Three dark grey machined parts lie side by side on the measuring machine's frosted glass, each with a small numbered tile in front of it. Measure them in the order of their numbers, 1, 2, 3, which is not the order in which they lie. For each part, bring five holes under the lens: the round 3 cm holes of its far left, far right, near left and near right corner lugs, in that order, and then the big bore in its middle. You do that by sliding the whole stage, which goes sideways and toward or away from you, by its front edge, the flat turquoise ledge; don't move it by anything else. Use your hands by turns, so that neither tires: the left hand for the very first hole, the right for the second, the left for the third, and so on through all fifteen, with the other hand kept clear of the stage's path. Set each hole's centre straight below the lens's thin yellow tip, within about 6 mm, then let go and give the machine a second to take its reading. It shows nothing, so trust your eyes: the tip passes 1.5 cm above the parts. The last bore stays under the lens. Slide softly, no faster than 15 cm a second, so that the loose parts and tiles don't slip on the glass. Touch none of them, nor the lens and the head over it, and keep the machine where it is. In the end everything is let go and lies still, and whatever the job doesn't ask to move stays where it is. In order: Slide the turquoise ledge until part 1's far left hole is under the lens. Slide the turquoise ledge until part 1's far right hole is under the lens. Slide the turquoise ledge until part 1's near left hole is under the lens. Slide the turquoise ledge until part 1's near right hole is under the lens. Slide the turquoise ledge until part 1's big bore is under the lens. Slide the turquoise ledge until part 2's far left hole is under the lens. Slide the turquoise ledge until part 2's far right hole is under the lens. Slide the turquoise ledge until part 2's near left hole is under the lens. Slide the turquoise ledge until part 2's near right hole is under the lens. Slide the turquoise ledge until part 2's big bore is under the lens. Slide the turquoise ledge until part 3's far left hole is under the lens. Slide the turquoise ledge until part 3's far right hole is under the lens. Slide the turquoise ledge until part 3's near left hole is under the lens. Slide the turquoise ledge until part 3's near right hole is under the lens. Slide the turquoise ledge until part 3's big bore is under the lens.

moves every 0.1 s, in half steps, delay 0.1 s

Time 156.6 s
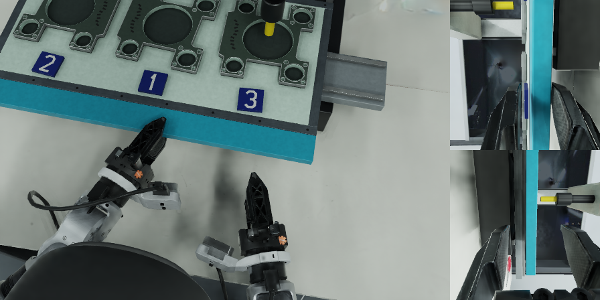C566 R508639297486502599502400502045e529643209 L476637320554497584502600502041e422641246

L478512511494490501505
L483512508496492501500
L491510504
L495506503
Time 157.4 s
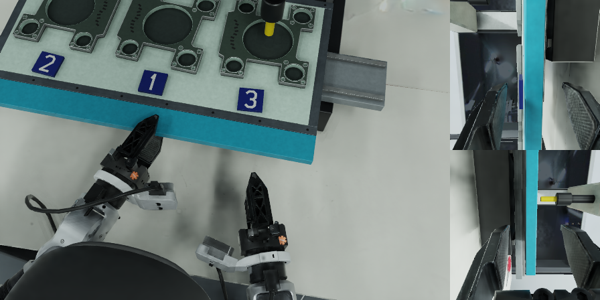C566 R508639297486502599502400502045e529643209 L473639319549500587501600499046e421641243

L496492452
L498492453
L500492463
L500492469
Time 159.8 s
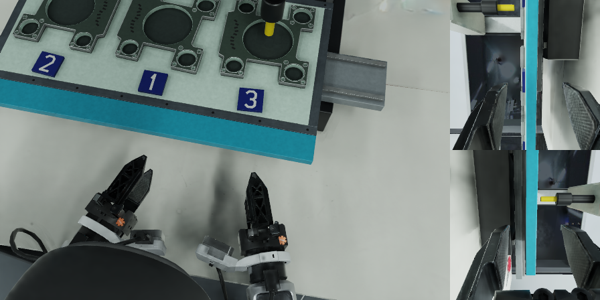C566 R508639297486502599502400502045e529643209 L470639304550499587502600501046e417637229

hold
hold
hold
hold
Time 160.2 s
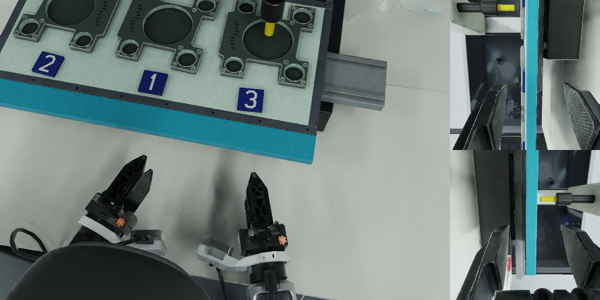C566 R508639297486502599502400502045e529643209 L470639304550499587502600501046e417637229

hold
hold
hold
hold
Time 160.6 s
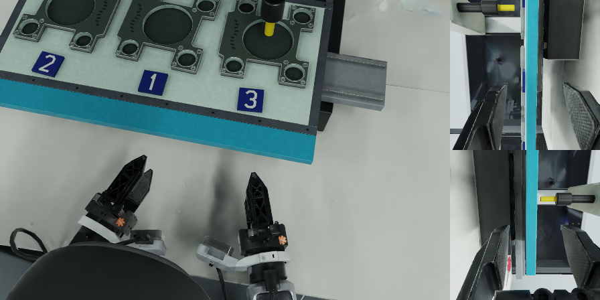C566 R508639297486502599502400502045e529643209 L470639304550499587502600501046e417637229

done
